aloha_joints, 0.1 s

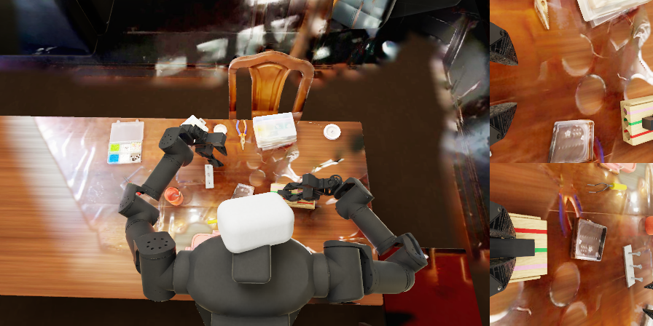R joints -3 -54 29 -106 -11 12 54, 337 -151 52, 7 71 -70, 100 -10 1, 22. L joints -41 32 -43 -78 -14 14 -82, 478 121 87, -12 -49 -87, -97 22 0, 44. Camera -5 8 1345, 35 1 -94, 2 -100 -1
[-0.714, 0.564, -0.757, -1.366, -0.245, 0.247, -1.438, 0.47, -0.058, -0.944, 0.515, -1.847, -0.184, 0.208, 0.936, 0.24]

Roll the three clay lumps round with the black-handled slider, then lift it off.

[-0.714, 0.564, -0.757, -1.366, -0.245, 0.247, -1.438, 0.48, -0.044, -0.964, 0.502, -1.820, -0.192, 0.186, 0.940, 0.00]
